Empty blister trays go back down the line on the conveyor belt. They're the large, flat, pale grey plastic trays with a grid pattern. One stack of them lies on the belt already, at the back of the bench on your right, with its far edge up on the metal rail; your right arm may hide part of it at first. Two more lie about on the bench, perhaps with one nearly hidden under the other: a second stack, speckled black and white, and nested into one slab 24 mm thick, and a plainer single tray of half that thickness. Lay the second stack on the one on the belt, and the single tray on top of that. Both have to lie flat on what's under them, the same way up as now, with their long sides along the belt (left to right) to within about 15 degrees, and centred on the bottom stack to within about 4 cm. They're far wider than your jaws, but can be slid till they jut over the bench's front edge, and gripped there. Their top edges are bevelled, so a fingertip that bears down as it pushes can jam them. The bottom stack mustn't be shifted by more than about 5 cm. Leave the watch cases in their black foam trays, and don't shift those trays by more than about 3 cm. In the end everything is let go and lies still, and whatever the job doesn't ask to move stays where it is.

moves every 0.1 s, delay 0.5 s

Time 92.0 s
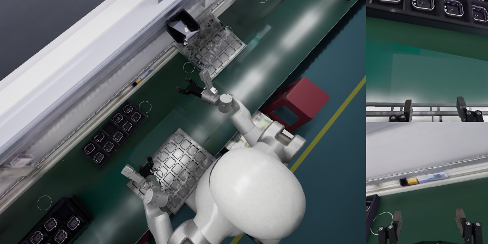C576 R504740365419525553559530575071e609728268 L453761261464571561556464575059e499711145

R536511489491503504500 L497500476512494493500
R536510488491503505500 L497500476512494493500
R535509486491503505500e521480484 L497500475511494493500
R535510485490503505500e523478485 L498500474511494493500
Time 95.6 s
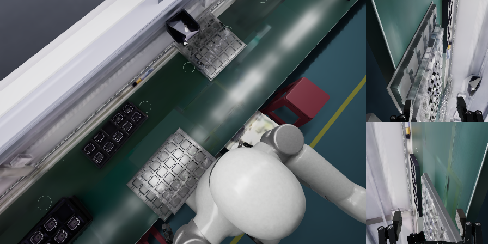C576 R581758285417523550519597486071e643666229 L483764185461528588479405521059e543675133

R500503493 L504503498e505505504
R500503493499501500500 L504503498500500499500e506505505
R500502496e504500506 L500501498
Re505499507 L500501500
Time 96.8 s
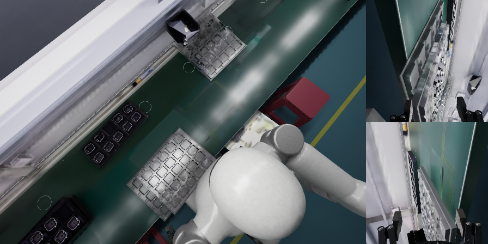C576 R582760278417524551518597483071e645665232 L487767182461528588476405520059e546679135

L492528516502505499500
L491525519502504500500
L492518521
L492511521
L493506520500501500484
L494505520500500499484
L496502513501500499460
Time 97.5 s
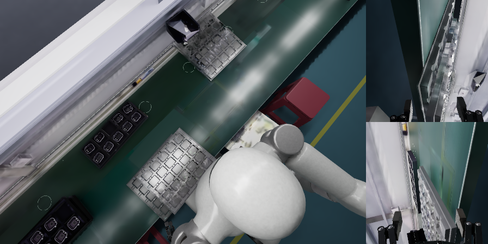C576 R582760278417524551518597483071e645665232 L485776186466528590476405520059e541687136

L499500506501500500460
L500500501500500500466
L501501500500501500480
L502501500500501500480
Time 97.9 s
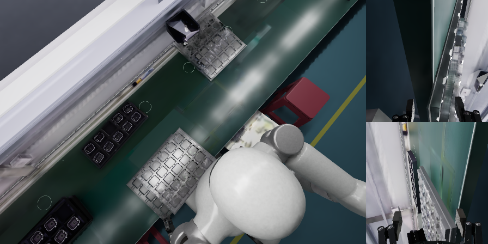C576 R582760278417524551518597483071e645665232 L482781193467528590477405521050e539693138

L502501500500500499480
L508500505502501502490
L513500510504502505490
L517501515505502505490
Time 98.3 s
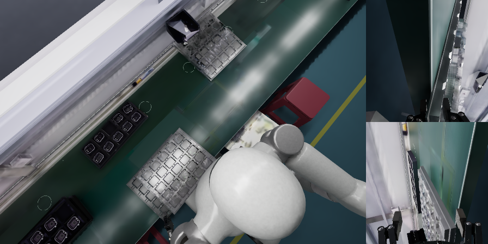C576 R582760278417524551518597483071e645665232 L481781196467527591477405520021e540694139

L517500516505501505490
L518500517505501504490
L519500518504501503490e502503503
L520500520503501502490e503501502
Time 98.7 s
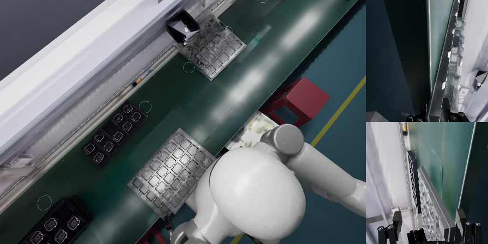C576 R582760278417524551518597483071e645665232 L483781197467524591479404518020e540694139

L522499520503501502490
L520499518
L517499516502500501490
L513499513
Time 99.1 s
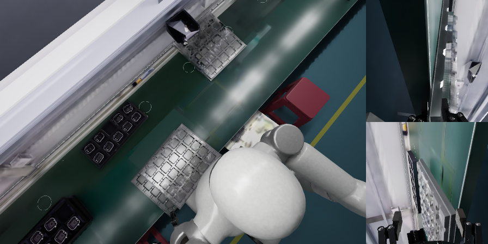C576 R582760278417524551518597483071e645665232 L489781203467516593487402512017e541697142

L509500508501501501490e497500498
L507500506e494500496
L508500506
L508500506501501500490
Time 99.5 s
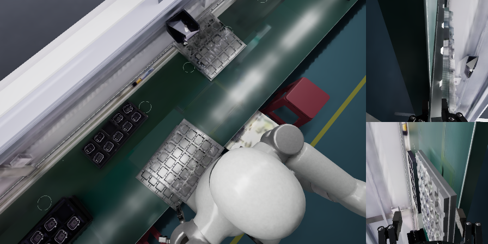C576 R582760278417524551518597483071e645665232 L497781210467513594489401510016e543698143

L508500505
L507500506501501501490
L507500507
L506500506
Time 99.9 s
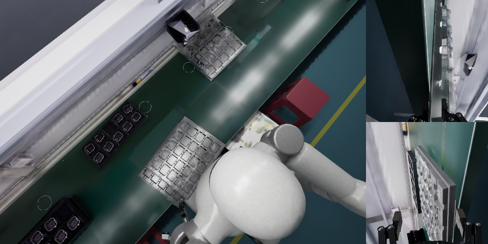C576 R582760278417524551518597483071e645665232 L500780213467511594491401508015e543698144

L505500503e495500497
L503500502e494500496
hold
hold
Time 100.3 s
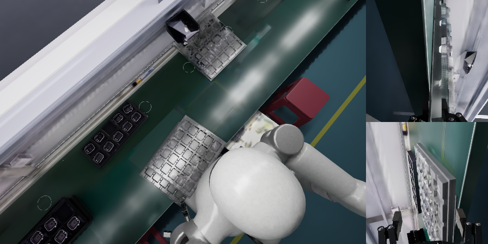C576 R582760278417524551518597483071e645665232 L502780215468510594492401508015e544698144

hold
R496500494499496501500 L497501495500503500490
R491500488499493501500 L493501490500506500490
R490500486499492502500 L491500488499507500490
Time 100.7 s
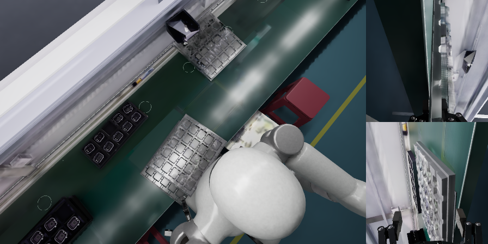C576 R582760278417524551518597483071e645665232 L503780216468509594492401507015e543698143

R491500489499493502500 L491500489499505500490
R493501491499495501500 L492500491499504500490
R496501495 L495501494e488498493
R496500496500498501500e504501507 L496501495499502500490e488498493
R495500495500496501500e505502509 L496501495499502499490
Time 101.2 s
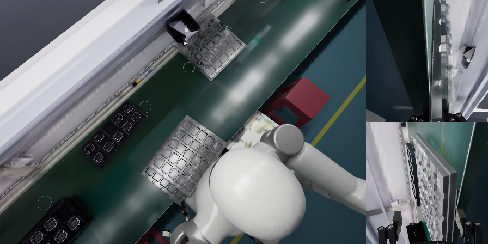C576 R580760275414524545518597483071e646665234 L502780214473509596492401507014e540698142

R494500494499496501500 L496502494499503499490
R495500494499496501500 L495502494499503500490
R495500495499496501500 L495501494
R496500498 L497501495
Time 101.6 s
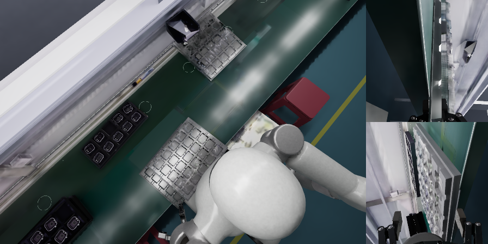C576 R577760272411523540518597483071e648666235 L500780212478510597492401508014e535698139

R497500500 L499501497e493499497
L499501497e494499497
L499501498
L499501498
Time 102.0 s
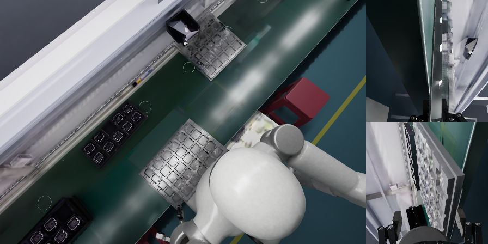C576 R576760269409523535518597483071e649666238 L498780210481511598492401509015e531698137

L499501498
L499501498
hold
hold
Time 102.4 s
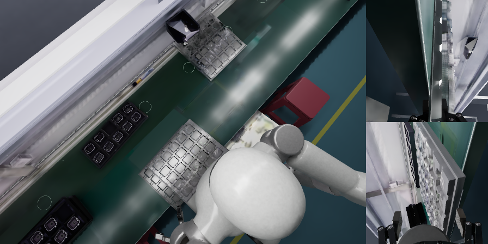C576 R575760269409523534518597483071e649667238 L498780209482511598492401509015e530697136

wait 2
R495510503
R489520506
R485525509
R485525510501500500500
R483522510
R481518510
R481512508
R482508507
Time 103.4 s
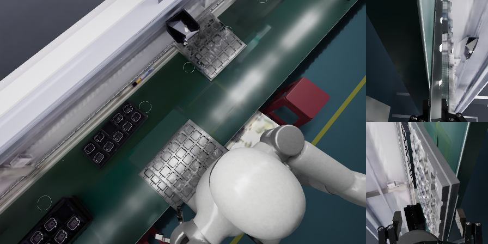C576 R572765270409523533518597483071e648672238 L498781209482511598492401510015e530697136

R483506507501500500484
R483505507501500500484
R489502505500501501460
R496499502500501501460
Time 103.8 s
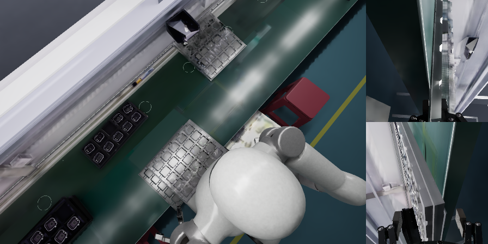C576 R566774274408523533518597483071e646681239 L498781209482511598492401510015e530697136

R500499500500500500460
R500500500500500500471
R501501500500500500471
R501501500500500500471
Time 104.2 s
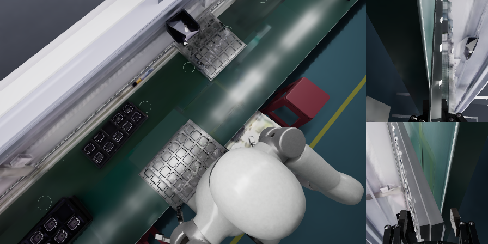C576 R559776276408523533519597484052e644685239 L498781209482511598492401510015e530697136

R499492502505500505490
R497483505510500511490
R493478512509500510473
R490476518505501506476
